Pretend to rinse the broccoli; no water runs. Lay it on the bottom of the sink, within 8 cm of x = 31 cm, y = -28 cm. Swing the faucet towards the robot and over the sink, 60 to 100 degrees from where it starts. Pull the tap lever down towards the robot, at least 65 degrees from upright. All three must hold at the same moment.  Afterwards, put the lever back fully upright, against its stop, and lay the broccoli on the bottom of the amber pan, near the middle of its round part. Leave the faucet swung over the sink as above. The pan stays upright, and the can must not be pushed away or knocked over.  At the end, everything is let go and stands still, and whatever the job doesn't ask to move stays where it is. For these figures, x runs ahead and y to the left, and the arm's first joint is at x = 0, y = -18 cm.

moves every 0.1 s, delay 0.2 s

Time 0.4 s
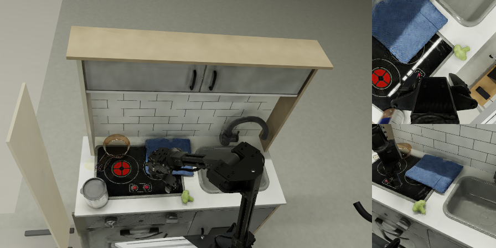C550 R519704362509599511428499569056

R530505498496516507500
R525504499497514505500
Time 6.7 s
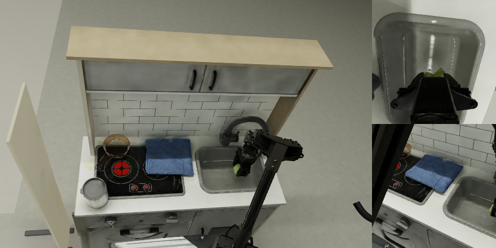C550 R580724390499600500478500598036

R502515502
R502512502
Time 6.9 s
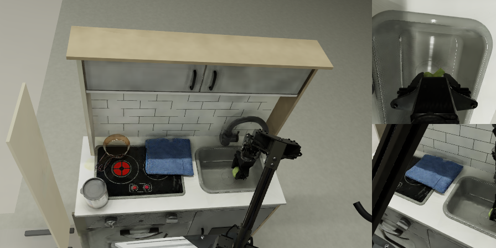C550 R580728390499600500478500598036

R501509503
R502505503
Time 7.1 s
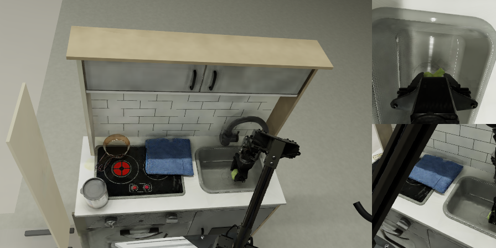C550 R580730390499600500478500598036

R502504504
R501505504
